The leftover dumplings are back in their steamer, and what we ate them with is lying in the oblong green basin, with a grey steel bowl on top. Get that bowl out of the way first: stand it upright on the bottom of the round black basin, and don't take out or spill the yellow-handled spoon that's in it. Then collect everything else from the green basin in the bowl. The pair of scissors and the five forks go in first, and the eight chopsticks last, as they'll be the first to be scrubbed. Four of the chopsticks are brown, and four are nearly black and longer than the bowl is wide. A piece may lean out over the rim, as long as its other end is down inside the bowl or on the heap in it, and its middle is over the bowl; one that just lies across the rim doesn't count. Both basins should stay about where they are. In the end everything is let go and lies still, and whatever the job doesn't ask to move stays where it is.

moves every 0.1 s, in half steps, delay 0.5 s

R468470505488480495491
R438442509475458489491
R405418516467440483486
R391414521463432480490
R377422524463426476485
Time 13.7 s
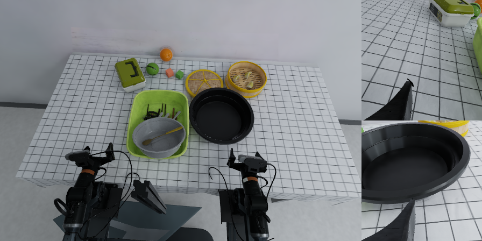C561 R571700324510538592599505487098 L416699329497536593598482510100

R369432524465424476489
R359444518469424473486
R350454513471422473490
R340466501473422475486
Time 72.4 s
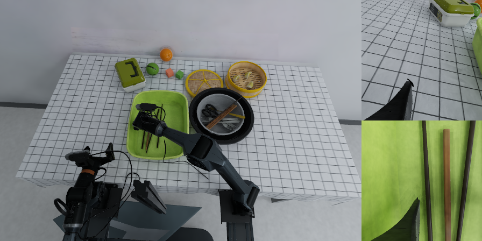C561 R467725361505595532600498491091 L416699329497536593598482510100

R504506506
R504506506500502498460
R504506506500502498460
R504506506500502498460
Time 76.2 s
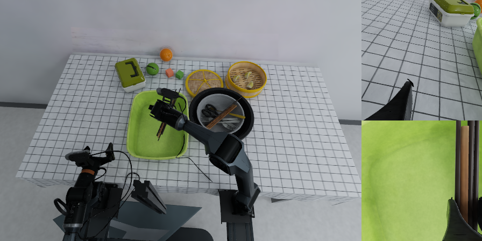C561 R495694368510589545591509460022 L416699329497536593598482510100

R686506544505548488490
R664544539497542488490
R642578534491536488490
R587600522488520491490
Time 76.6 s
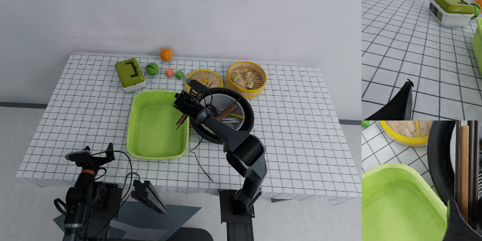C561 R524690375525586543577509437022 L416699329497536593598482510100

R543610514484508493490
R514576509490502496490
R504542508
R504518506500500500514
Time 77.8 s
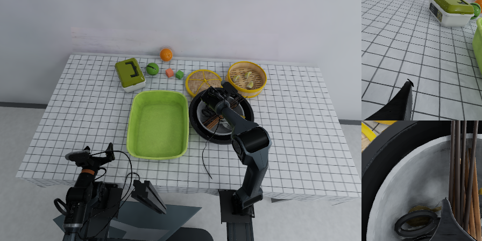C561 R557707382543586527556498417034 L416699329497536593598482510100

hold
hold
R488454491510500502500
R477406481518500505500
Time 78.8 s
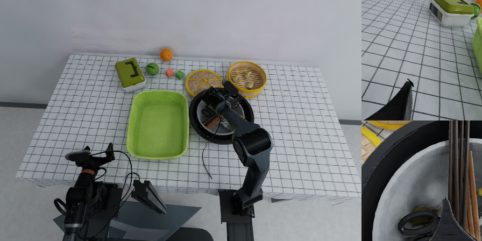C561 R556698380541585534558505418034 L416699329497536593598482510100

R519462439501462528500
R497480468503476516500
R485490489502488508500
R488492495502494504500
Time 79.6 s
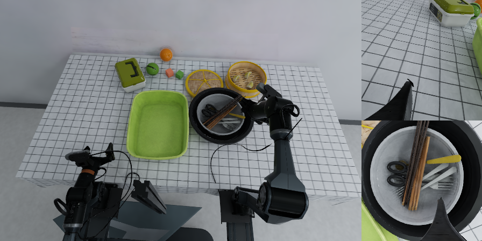C561 R572677355496592539579527445044 L416699329497536593598482510100

hold
hold
hold
hold
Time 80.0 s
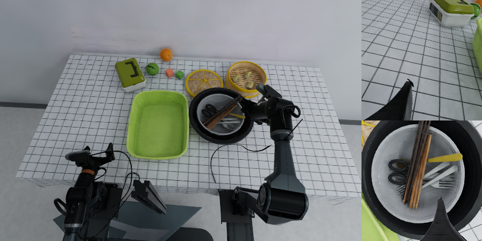C561 R571676354495592539579528446044 L416699329497536593598482510100

hold
hold
hold
hold
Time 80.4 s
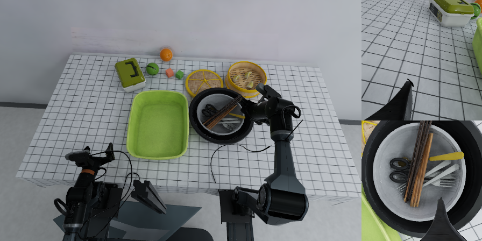C561 R571676354494592539579528446044 L416699329497536593598482510100

hold
hold
hold
hold
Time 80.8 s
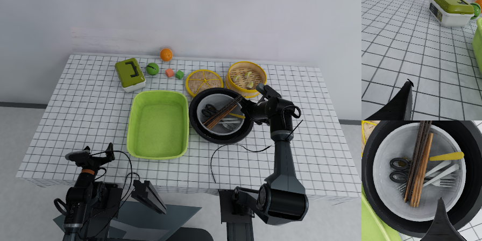C561 R571676354494592539579528446044 L416699329497536593598482510100

hold
hold
hold
hold
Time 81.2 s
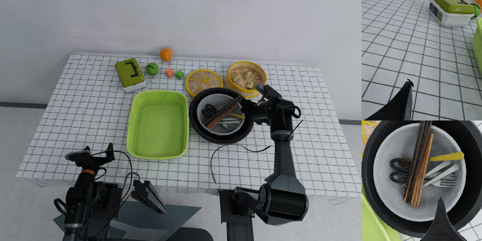C561 R571676354494592539579528446044 L416699329497536593598482510100

done
